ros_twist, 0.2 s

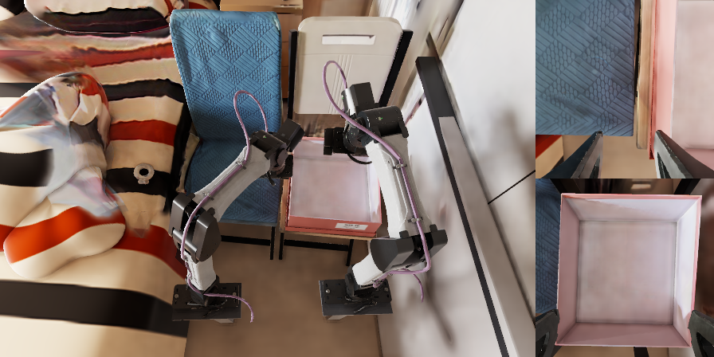R 323 -192 328, 44 -4 -90, -11 -99 0, 88. L 329 6 210, 37 -3 -93, -10 -100 -1, 35. Camera -157 22 976, 51 1 -86, -3 -100 -2

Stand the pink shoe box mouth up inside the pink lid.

right_twist: {linear: {x: 0.000, y: 0.000, z: 0.000}, angular: {x: 0.00, y: 0.00, z: 0.00}}
right_gripper: {position: 0.089}
left_twist: {linear: {x: 0.003, y: -0.004, z: -0.001}, angular: {x: 0.00, y: 0.01, z: 0.00}}
left_gripper: {position: 0.036}
